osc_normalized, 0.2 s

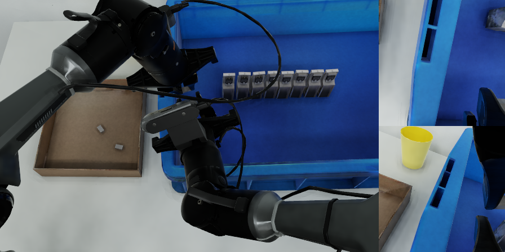R 298 41 171, 93 15 -32, 24 -94 26, 29. L 325 51 188, 22 -20 -95, 22 -94 25, 15. Camera -19 -1 715, 45 7 -89, 3 -100 -6

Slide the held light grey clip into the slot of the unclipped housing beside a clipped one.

[0.028, 0.003, 0.009, 0.000, 0.000, 0.000, 0.42, 0.000, 0.000, 0.000, 0.000, 0.000, 0.000, 0.76]
